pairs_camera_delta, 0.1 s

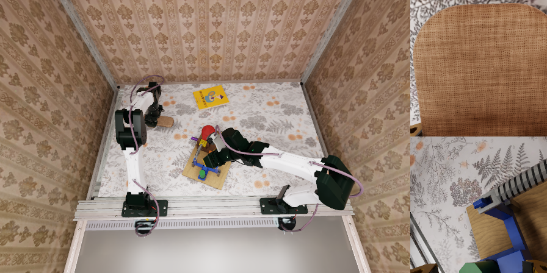R 14 93 873, -73 22 65, 56 -36 74, 47. L -280 -93 1126, -17 40 90, 19 -88 43, 59. Camera 958, -3 -49 -87

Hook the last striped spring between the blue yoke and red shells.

R: position x=+0 y=+0 z=+0 rotation rx=+0.0 ry=+0.0 rz=+0.1 grip=+1 | L: position x=+8 y=+5 z=+10 rotation rx=-1.3 ry=-0.4 rz=-0.7 grip=-5
